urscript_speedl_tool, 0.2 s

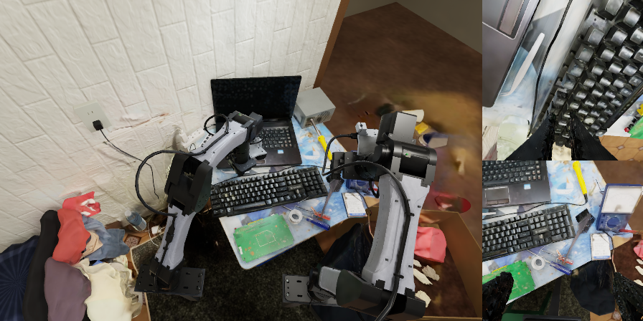R 299 588 351, 0 89 46, 100 3 -5, 94. L 4 808 464, -1 100 -8, 58 -6 -81, 16. Camera 898, 1 84 54, 100 -1 0

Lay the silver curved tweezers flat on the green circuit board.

speedl(in_tool([0.000, 0.000, 0.000, 0.00, 0.00, 0.00]), a=5) # right
rq_move(0) # right
speedl(in_tool([0.007, -0.077, 0.029, 0.11, 0.04, 0.69]), a=5) # left
rq_move(212) # left
